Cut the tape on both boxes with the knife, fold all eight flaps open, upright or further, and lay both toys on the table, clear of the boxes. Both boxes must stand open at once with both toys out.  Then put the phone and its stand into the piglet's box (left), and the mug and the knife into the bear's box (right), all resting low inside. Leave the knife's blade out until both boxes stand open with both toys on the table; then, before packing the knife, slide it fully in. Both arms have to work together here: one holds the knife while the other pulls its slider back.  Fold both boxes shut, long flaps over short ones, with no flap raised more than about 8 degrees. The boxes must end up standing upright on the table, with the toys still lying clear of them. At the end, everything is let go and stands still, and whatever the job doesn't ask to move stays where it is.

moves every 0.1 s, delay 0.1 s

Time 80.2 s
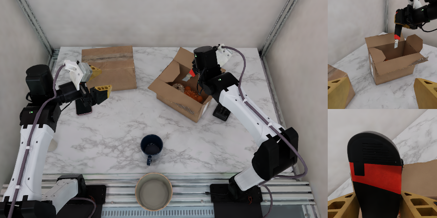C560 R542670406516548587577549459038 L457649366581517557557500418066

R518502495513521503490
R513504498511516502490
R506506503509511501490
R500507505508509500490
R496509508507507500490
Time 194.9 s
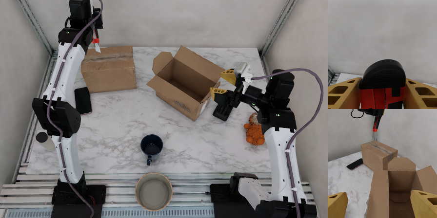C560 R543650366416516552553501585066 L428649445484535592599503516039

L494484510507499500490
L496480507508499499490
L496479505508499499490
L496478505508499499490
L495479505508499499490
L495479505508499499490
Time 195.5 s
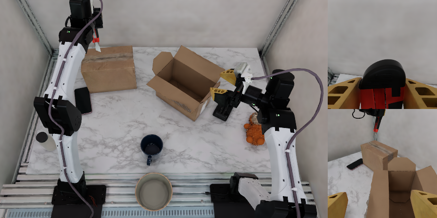C560 R543650366416516552553501585066 L427650446484535592599503516039

L495480505508499499490
L496480505508499499490
L496480505508499499490
L496480505508499499490
L495480505508499499490
L495480505508499499490
L497480505508499499490
L497480505508499499490
L497480505508499499490
L496480505508499499490
L496480505508499499490
L497483505507499499490
L497485505507499499490
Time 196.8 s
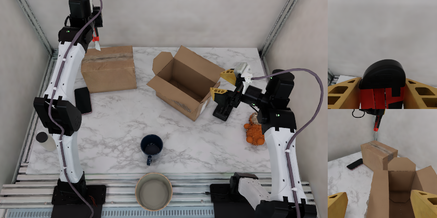C560 R543650366416516552553501585066 L427648446484534593599502516039

L497486505506499499490
L497487505506499499490
L497487505506499499490
L497488505506499499490
L496488505506499499490
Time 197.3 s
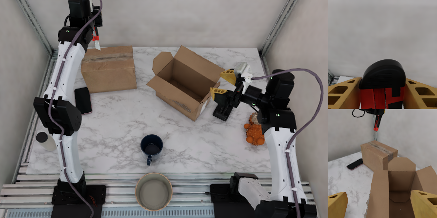C560 R543650366416516552553501585066 L427647446484533593599502516039

L497488505506499500490
L497488505506499500490
L497489505506499499490
L499498510505499498490
L501507515505499497490
L503514518505499497490
L505520519504499496490
L505524519503499496490
L504523518503498496490
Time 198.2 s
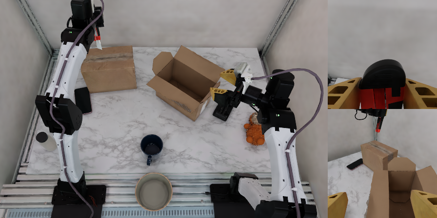C560 R543650366416516552553501585066 L428651449484532593599501516039

L503520515503498496490
L503517513504499496490
L502510508505499497490
L501504505506499497490
L501502504506499497490
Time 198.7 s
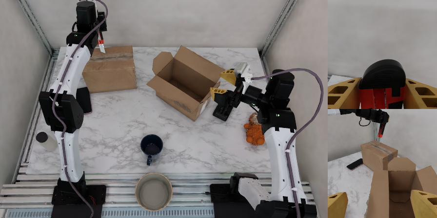C560 R543650366416516552553501585066 L428660453484534593599500517039

L501498502507499497490
L501496502508499497490
L501496501508499497490
L500500498506499497490
L500505496504499498490
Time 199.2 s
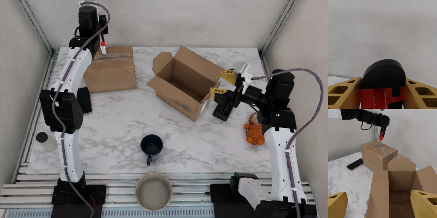C560 R543650366416516552553501585066 L429663454484531594599499517039

L500508494502498498490
L500510493
L500512491
L501514489
L502515487498498499490
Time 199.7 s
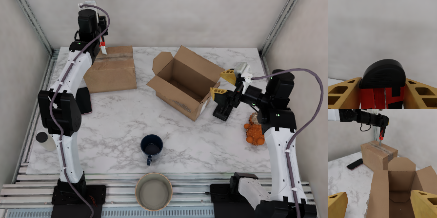C560 R543650366416516552553501585066 L428663453484526595598497517039

L502516486496499499490
L503517484495499499490
L504518483494499499490
L504518485493499500490
L504518485493499500490
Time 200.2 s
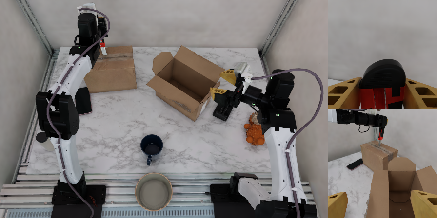C560 R543650366416516552553501585066 L428662450483522596598496518039

L503519484493499500490
L503519484493500500490
L501521487492500501490
L499524491491500501490
L499524492491500501490
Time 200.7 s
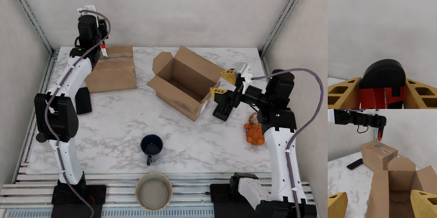C560 R543650366416516552553501585066 L429662448483522596598495518039

L499524492491500501490
L499523492491500501490
L499524492491500501490
L499523492491500501490
L499523492491500501490
L499523492491501501490
L499523493491500501490
L499523493491500501490
L499523493491500502490
L499523493491500502490
L499523493491500501490
L499523493491500501490
L499523493491500501490
L499523493491500501490
L499523493491500501490
L499523493491500501490
L499523493491501501490
L499523493491500501490
L499523494491500502490
L499522494491500502490
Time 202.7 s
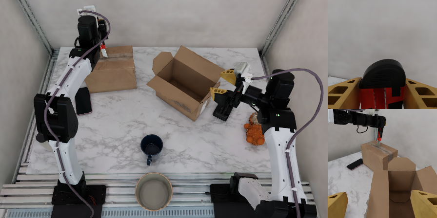C560 R543650366416516552553501585066 L429662447483522596598495518039

L499522494491500502490
L499522495491500501490
L499522494491501501490
L499522495491501502490
L499522494491500502490
L500520491492500501490
L501518488493500501490
L502517487493500501490
L503517488494500501490
L504508488496500501490
L504509488496500501490
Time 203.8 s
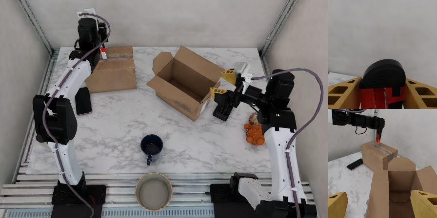C560 R543650366416516552553501585066 L429664445484525595598495518039

L502512491495500502490
L500515494494500502490
L500515496494500502490
L500515496494500502490
L500515496494500502490
L500515496494500502490
L501515496494500502490
L500514496494500502490
L500514496494500502490
L500513496494500501490
L500513496494500501490
L500513496494500502490
L500513496494500502490
L500513496494500501490
L500513496494500501490
L500513496494500502490
L500513496494500501490
L500513496494500501490
L500513496494500501490
L500513496494500502490
L500513496494500502490
L501510497494500502490
L502506497493500502490
L503501498493500502490
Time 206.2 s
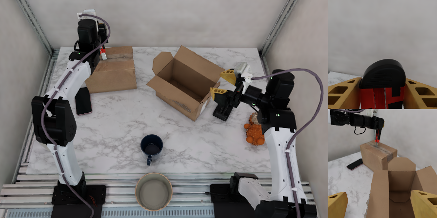C560 R543650366416516552553501585066 L429664444484525595598495518039

L504495498493500502490
L503491500495500501490
L503486502
L502481503
L502470505505498500490
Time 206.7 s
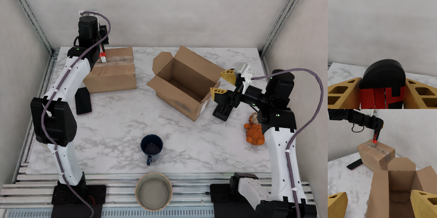C560 R543650366416516552553501585066 L431666441484537592599499517039

L501460505509498499490
L500453505512498498490
L499450505513498498490
L499447504513498498490
L499445506513498498490
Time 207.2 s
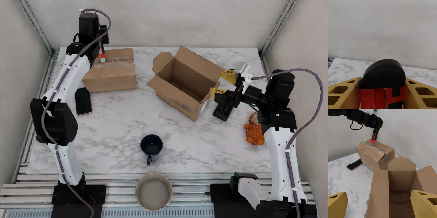C560 R543650366416516552553501585066 L431664439484541590599501517039

L499445507513498498490
L499445509513497498490
L499449510511497498490
L499453510510498498490
L498455509510498498490
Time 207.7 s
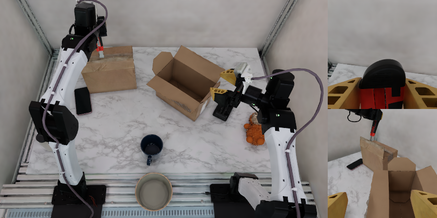C560 R543650366416516552553501585066 L432653439484539591599501517039

L495462512510498498490
L493468517510498498490
L492474523511499498490
L493478526512499498490
L492478525513500498490
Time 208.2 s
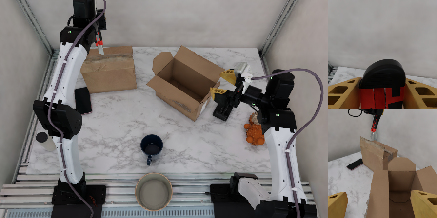C560 R543650366416516552553501585066 L432649441484540590599501517039

L491476523514500498490
L492472521515500498490
L495468521516500498490
L496466521517500498490
L496465520517501498490
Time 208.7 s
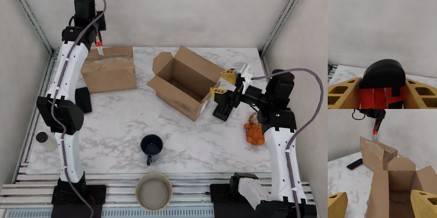C560 R543650366416516552553501585066 L430654445483542589598501518039

L498465516516500498490
L499464513515500498490
L499462513516500498490
L499463512515500498490
L499465512515500498490
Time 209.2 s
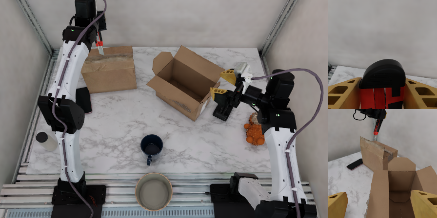C560 R543650366416516552553501585066 L430654446483542589598501518039

L499465512515500498490
L499466512515500498490
L499466512515500498490
L499466512515500498490
L499466512514500498490
L499466512514500498490
L499467512514500498490
L499472511513500498490
